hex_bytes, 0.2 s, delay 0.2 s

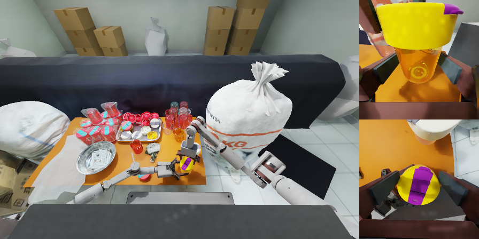R 48 745 336, -1 100 0, 94 1 -33, 76. L 42 794 314, 94 28 18, 18 0 -98, 71. Base. Camera 842, 0 73 68, 100 0 0

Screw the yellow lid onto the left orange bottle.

80684780F7F381AB21154800800800800800800663800800800
